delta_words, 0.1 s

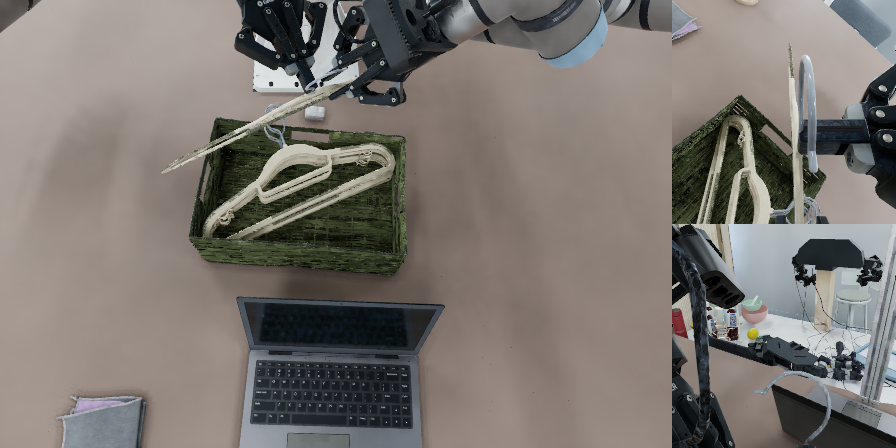R -13 424 395, 46 47 -75, -85 0 -52, 2. L 22 467 432, -68 73 5, -46 -48 75, 24. Camera 824, 5 91 42, 100 -5 0

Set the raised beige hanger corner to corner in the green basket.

R right 0 tipaway 0 close 2 L left 3 down 4 tipaway 0 close 24
